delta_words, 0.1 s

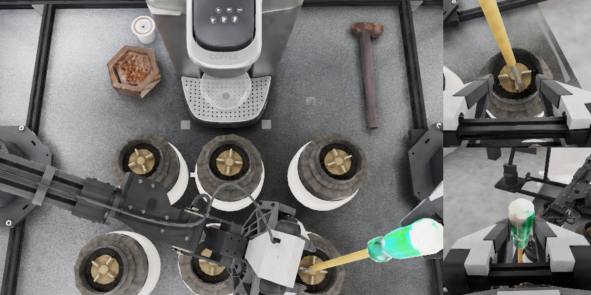R 166 351 21, -86 26 -44, -46 1 89, 24. L 114 640 -11, 79 57 -23, -28 1 -96, 51. Camera 805, -2 96 27, 100 2 0

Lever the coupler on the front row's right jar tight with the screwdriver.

R right 1 up 6 tipaway 0 close 24 L left 1 down 4 away 1 tipaway 1 tipleft 1 close 1
